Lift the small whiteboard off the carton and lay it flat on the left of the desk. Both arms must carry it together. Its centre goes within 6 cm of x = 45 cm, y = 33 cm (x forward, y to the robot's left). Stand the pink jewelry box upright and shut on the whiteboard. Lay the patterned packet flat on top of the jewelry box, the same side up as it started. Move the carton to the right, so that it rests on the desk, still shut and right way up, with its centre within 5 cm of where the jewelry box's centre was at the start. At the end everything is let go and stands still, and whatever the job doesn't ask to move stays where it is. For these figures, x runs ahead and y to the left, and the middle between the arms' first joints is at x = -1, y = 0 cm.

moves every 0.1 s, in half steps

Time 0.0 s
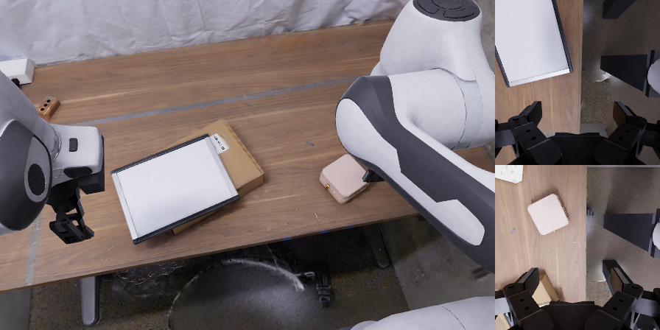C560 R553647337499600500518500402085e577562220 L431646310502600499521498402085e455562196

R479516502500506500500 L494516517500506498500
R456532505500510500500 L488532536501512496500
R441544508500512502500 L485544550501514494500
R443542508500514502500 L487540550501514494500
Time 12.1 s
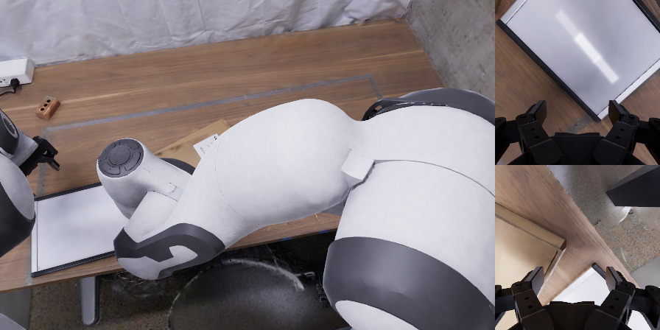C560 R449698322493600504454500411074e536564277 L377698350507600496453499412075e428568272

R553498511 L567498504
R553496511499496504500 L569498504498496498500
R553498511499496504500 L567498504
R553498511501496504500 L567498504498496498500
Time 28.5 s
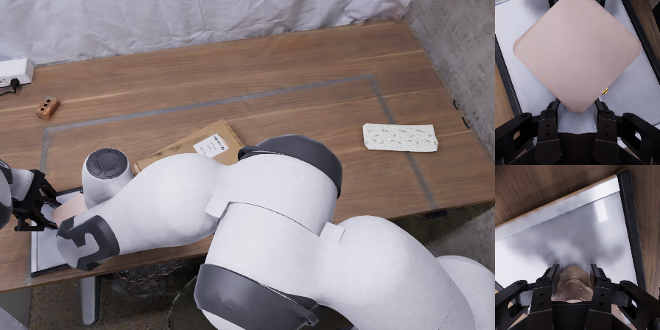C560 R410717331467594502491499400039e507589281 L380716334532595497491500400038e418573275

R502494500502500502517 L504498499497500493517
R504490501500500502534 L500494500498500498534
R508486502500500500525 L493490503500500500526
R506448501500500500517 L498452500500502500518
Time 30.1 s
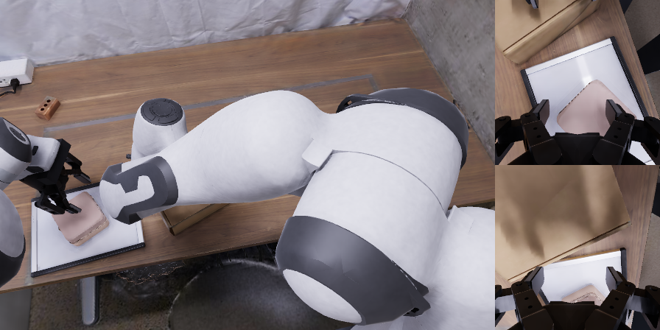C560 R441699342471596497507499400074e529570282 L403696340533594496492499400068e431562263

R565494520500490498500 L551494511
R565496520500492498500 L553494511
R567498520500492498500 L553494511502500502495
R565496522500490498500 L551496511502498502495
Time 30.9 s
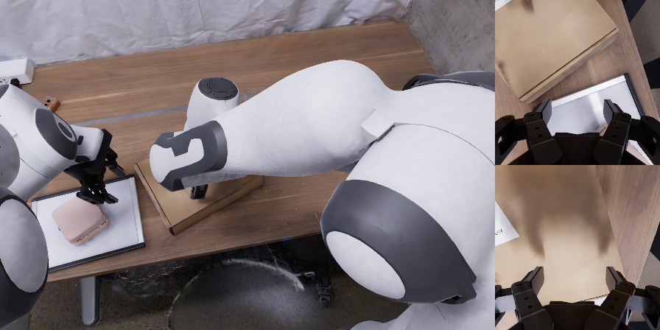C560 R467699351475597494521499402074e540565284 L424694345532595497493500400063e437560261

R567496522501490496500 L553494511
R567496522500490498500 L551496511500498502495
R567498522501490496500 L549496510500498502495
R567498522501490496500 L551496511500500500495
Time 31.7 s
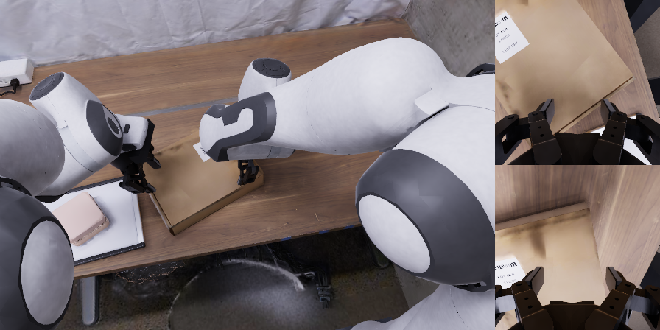C560 R494699360480598492534499406074e548562285 L446693351531595497494499400057e443560261

R567498522503490497500 L549496510
R567498520501490496505 L549496510
R567496520501490496505 L550496513
R567496522501490496509 L552496515502498500494
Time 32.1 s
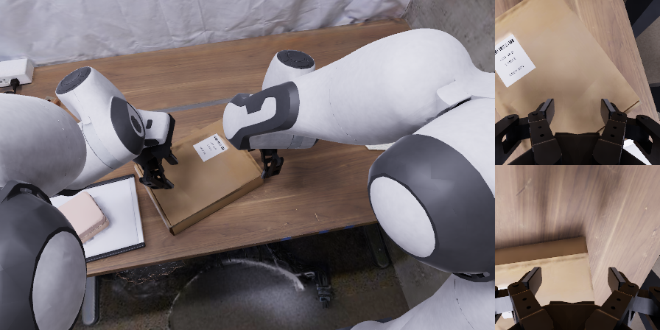C560 R508699364483598491541499409080e552562286 L456692353531595498494499400056e445560261

R564496524502490498506 L550498515502498500494
R567498522502490498500 L548498512500498502495
R567498522501490496500 L548498512
R565496520501490496500 L550496515
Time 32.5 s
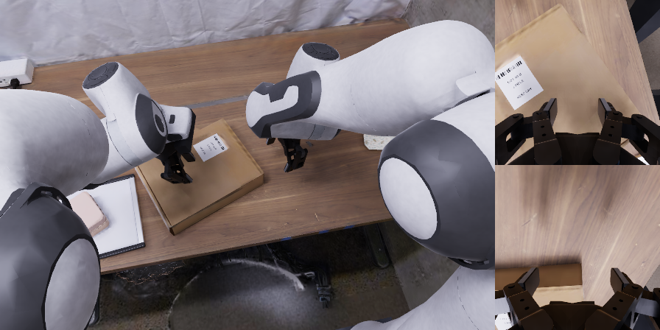C560 R519699369484598491547499412085e555562287 L465691355530595498496499400050e447560262

R565496522501490496500 L550498515
R569498523503490497500 L548498514
R567498522501490496500 L548496514
R564500524500490498500 L548496514500500502495
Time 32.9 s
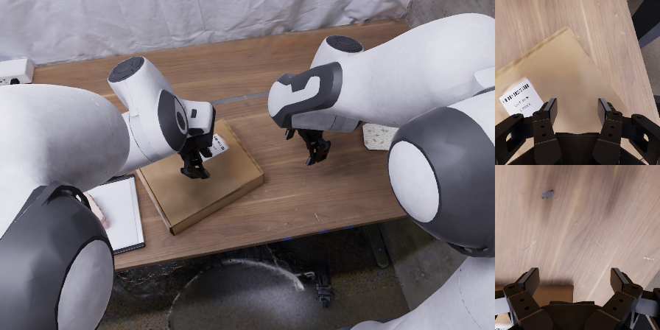C560 R534699373487599491554499416085e558562289 L477690358530595498496499400049e449561265

R566500526500490498500 L550496513500498502495
R568500527503492497500 L550498513500498500495
R567500522503492497500 L548498514
R563498522501490496500 L548498514
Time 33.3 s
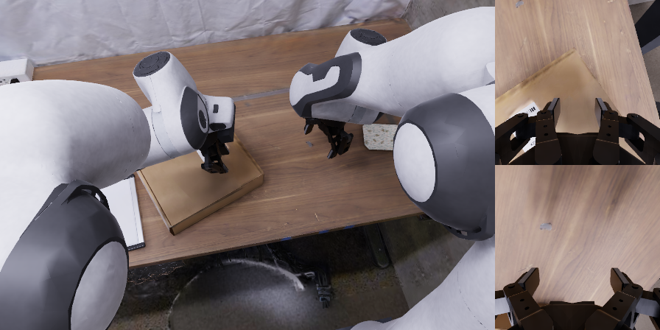C560 R548699378489599492559500420085e560562291 L488689361530595499497500400043e452562267

R566500524501490496500 L550498515
R566500526501490496500 L550498513500500502500
R566500524503490497500 L550496515
R567500522503490497500 L550496515
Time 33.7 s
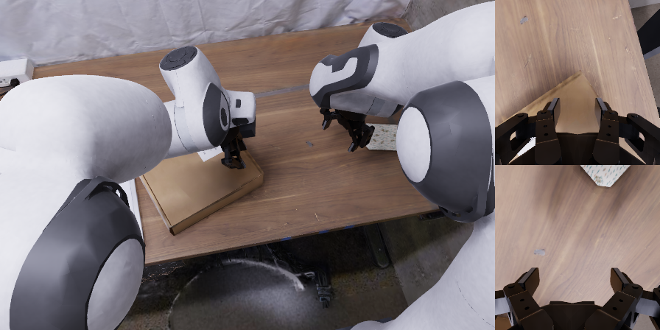C560 R561699383492599493565500424085e562564294 L498689364529596499497499400043e454564269

R566498524502490498500 L550496515500498502500
R566500524500490498500 L548498514500498502494
R566500524501490496500 L550496515500500502494
R566500524501490496500 L548498514500500500495
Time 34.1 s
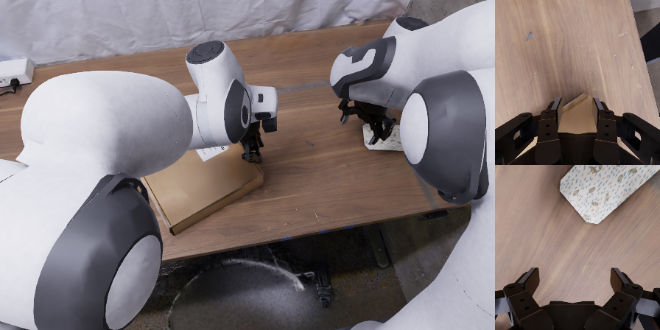C560 R575699388494600493571500429085e565566298 L509688366529596499498500400037e457566272

R565500522503492497500 L548498514
R568498525502492498500 L548498514
R568498525502490498500 L550496515500498502500
R566500524500490498500 L550496513
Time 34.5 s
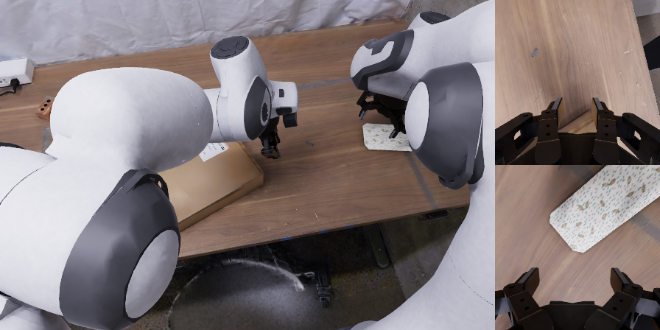C560 R587699392495600495575500433085e568568301 L518688369529596499499500400036e460568275

R564502524501490496500 L550496513
R564504524501490496500 L548500514500500502495
R566504524502490498500 L548504516500500502495
R567508522502490498500 L548508514500500502490
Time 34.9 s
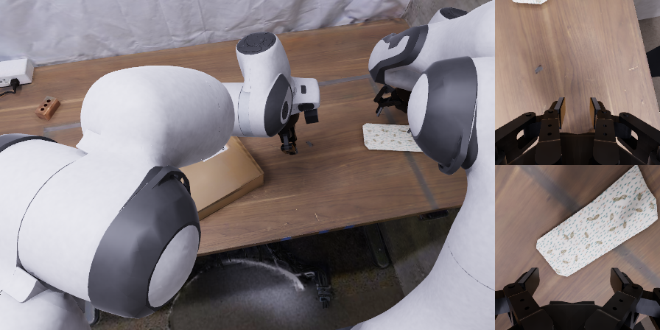C560 R602700397498600496580499440085e571572307 L530688372528596500499500400030e464572279

R564512524502492498500 L548508514500500502493
R561518523502492498500 L546512514500500502495
R560520525502490498500 L546516514
R562522524502492498500 L544522513
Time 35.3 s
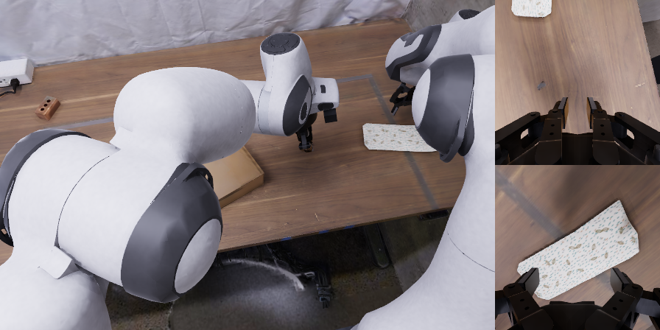C560 R614704401499600497584499445085e576576312 L540691374528596499499500400024e469577283

R560524525502492498500 L544522515500498502500
R535514518 L527512510
R532512515502496500500 L523510509
R530510513502494500500 L521510508
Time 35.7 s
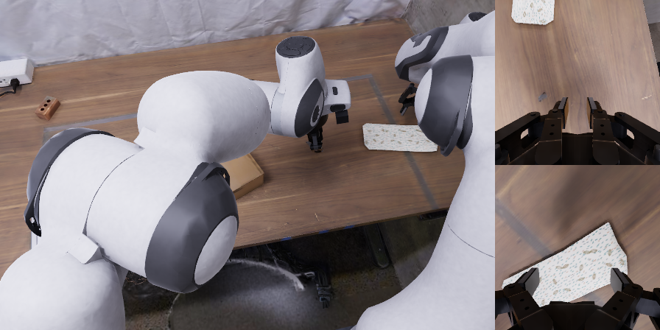C560 R622708405500600498586500449085e579581316 L546694376527596500500500400024e472581286

R542514515 L529514510
R527512508500498498500 L519510506
R514504509 L511504504
R512502509500496500500 L509502506
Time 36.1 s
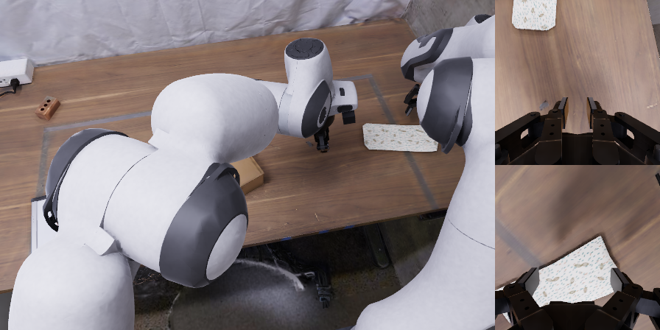C560 R627710407500600499587499451085e582584318 L550696377527596500500500400024e474584288

R525506507 L513506505
R523506505500498500500 L513508505
R515504507 L509504504
R511502506502498498500 L509502504
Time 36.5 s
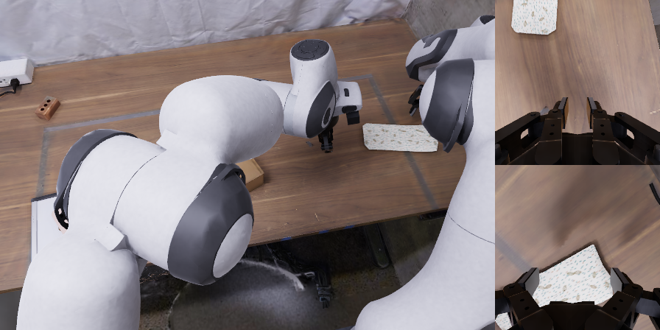C560 R630711408500600499588499453085e583586319 L553697378527596500500500400024e476586289

R515504505 L509504504
R518506504 L507504504
R511502504 L503502503
R505500505
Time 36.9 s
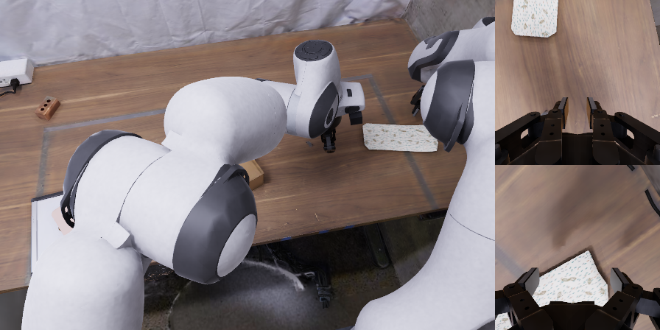C560 R633713408501600500588499453085e585587320 L554698378527596500500500400024e477587289

hold
hold
R502496498
R502496498
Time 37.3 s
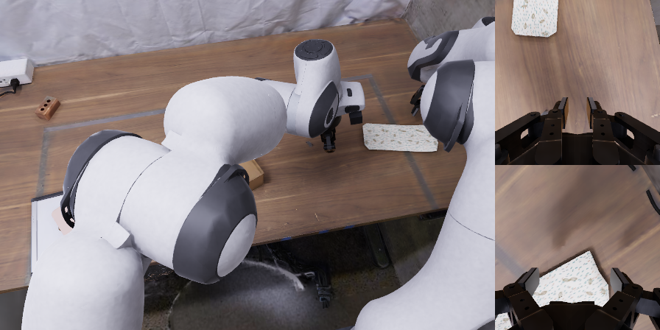C560 R633713408500600500588499453085e585587320 L554698378527596500500500400024e477587289

hold
hold
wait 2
R499528504500498500500
R496556509500496500500
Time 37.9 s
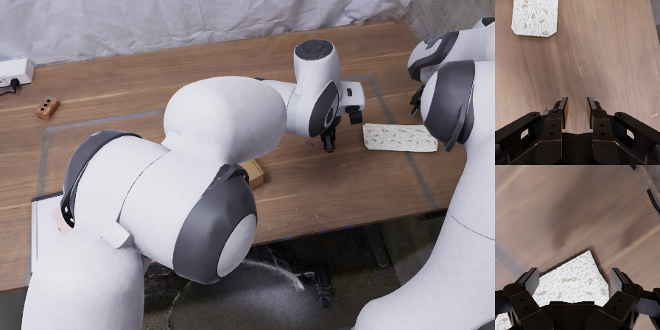C560 R632715408500600499589499454085e585588321 L554698378527596500500500400024e477587289

R498566510
R500552508
R491520496
R482508488
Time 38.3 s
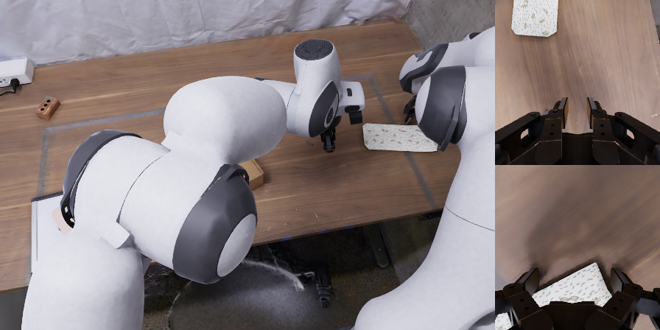C560 R631724408501600499589499454085e586593324 L554698378527596500500500400024e477587289

R466506476500498500500
R458506467500496500500
R455506462
R500500500
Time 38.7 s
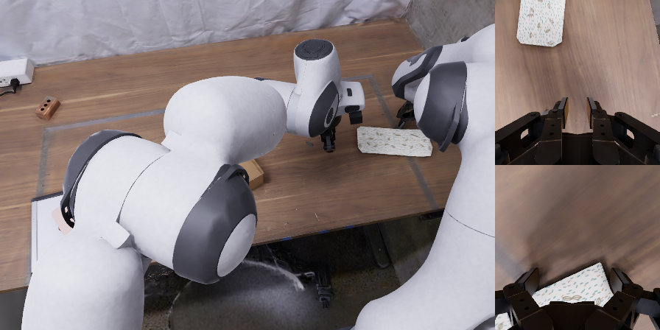C560 R626724404501600500590499456085e584590322 L554698378527596500500500400024e477587289

R500500500
R508500512
R498504500
R496502499
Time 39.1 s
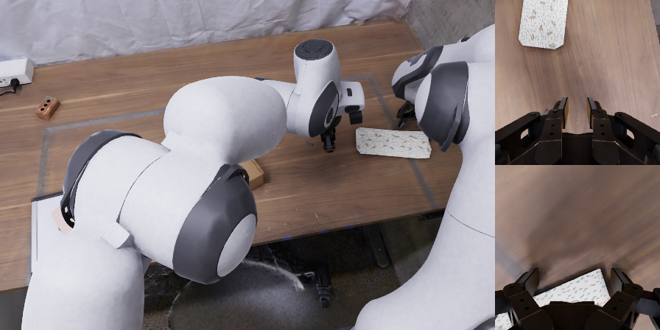C560 R626724405500600499590499456085e584589322 L554698378527596500500500400024e477587289

hold
hold
R490498490
R478494479500502500500
R465494472
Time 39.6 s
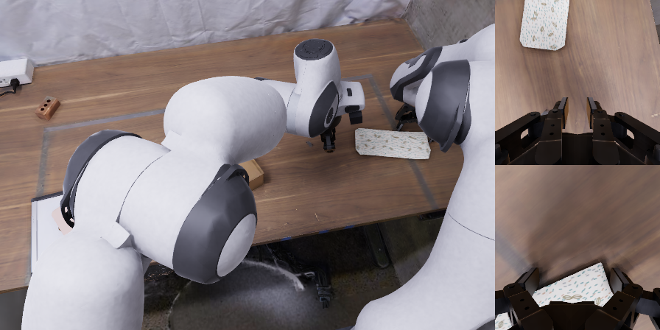C560 R623723402500600499589500455085e583587320 L554698378527596500500500400024e477587289

R461496471500498500500
R464502470500496500500
R465502470500496498500
R465498470500496498500
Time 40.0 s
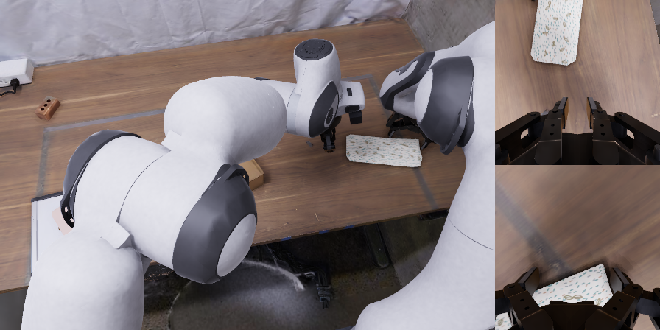C560 R616723396501600499591499458085e580583317 L554698378527596500500500400024e477587289

R463498472
R464498470500496500500
R465500470
R464500470502496500500
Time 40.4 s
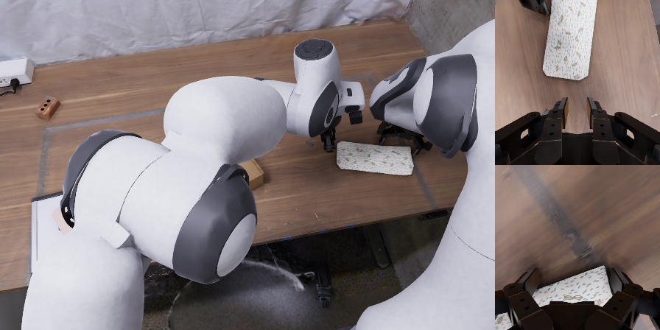C560 R608723390501600499592499460085e577579314 L554698378527596500500500400024e477587289

R467500473
R479500483500498500500
R495498495
R503498505
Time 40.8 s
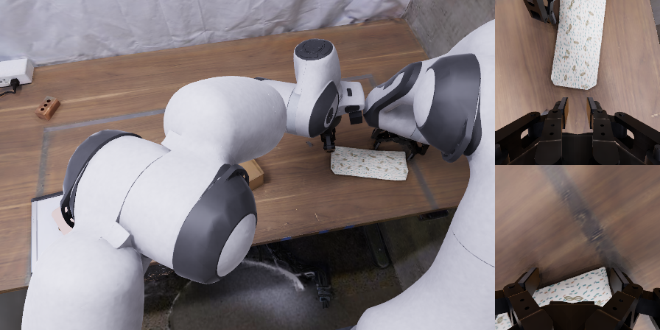C560 R605723387501600500592499461085e576577312 L554698378527596500500500400024e477587289

R510492508
R514486513
R514472511500502500500
R509464506500506500500
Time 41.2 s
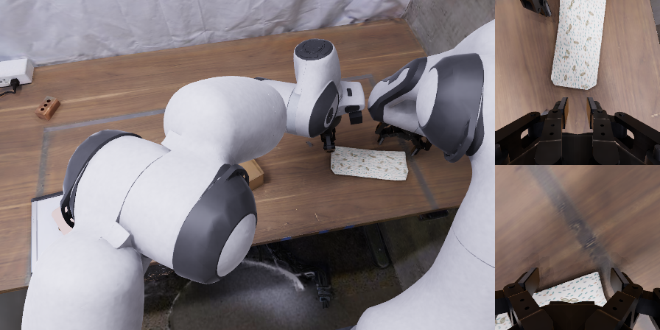C560 R607719389501600500592499460085e577576311 L554698378527596500500500400024e477587289

R502474500
R498492500
R498506498
R500504500
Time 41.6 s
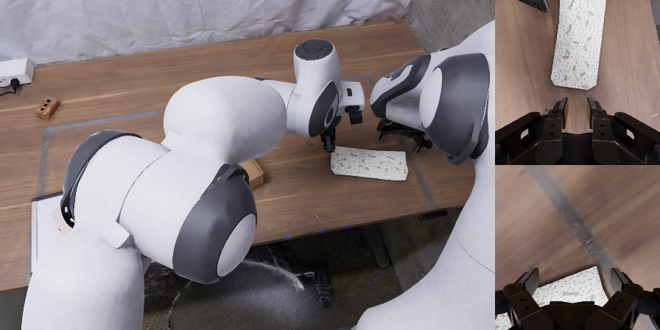C560 R607717389500600500591499459085e576574310 L554698378527596500500500400024e477587290

hold
hold
R505498495498516500494 L500506502500500502500
R508496490498530502494 L500510502499502504500
R509494486498532502488 L499514504501502506500
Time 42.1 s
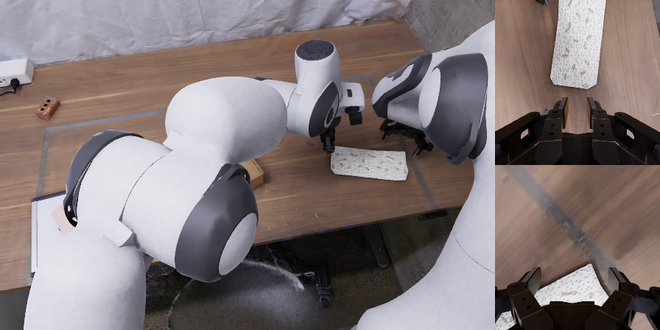C560 R608716388500600498584499446079e576574309 L554699378525597499499499400024e477588290

R507490485500532502493 L501512504501502506500
R505490485498532502488 L502510502501502506500
R505492485497532503494 L500510502499504506500
R507492485497534503489 L499512504501504506500
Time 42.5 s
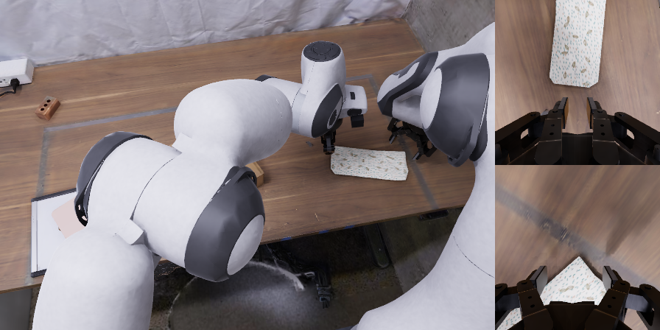C560 R610715385499600497568499427066e576573308 L554701379521598499497499400024e479590291

R507492485500534502494 L499512504501502506500
R506490483500532502490 L501512504501502506500
R503490484500532502494 L499510504501502506500
R507492485499532504488 L499510506501502506500
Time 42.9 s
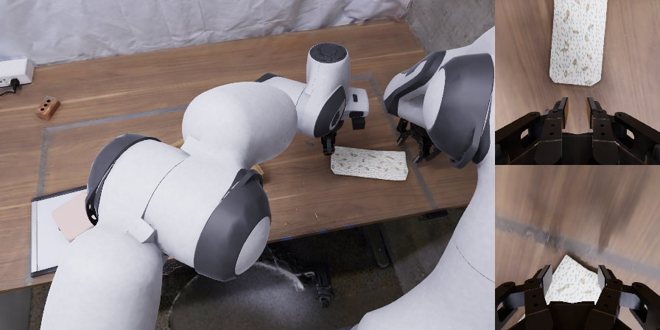C560 R612713382497600497548499412055e576571306 L554704380517599499495499400024e481593291

R507492485499532504493 L499512504501504506500
R507492485499532504488 L502512502501504506500
R505490485500534502494 L501512504
R505490485500534502489 L499510504501502504500
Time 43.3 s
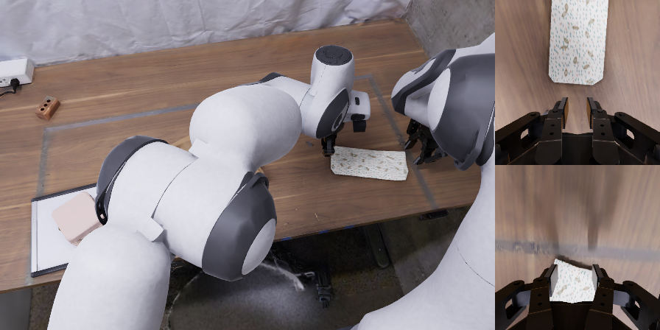C560 R614712379495600498525499403041e576570305 L554707380514599499493500400024e482595292

R505492485499532504494 L499512504501504506500
R502496490500518502495 L502506502
R502496492500516502494 L502504502
R502494492500522502494 L497506503499500504500
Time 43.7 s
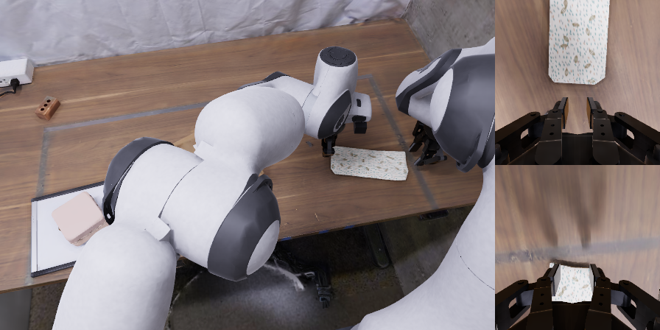C560 R616711377493600498508499400033e576569303 L554708381511599498491499400024e484597293

R504494489502520502494 L498508502
R504492489502520502493 L503508503501502504500
R502494490502524502494 L502506502501504504500
R504494493500520502500 L500506502
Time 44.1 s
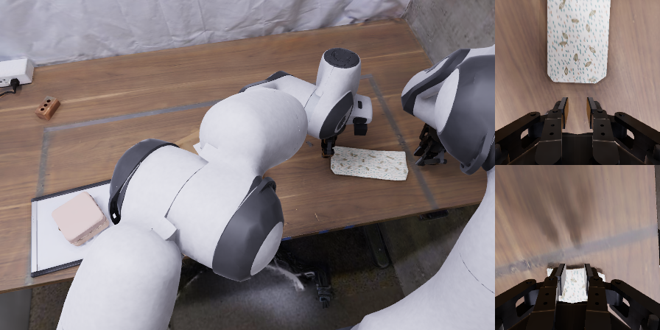C560 R617710375492600500492499400024e576568302 L554710381508600498490499401024e485599293

R501496496500510502500 L500504502
R496498499
R496500499
hold
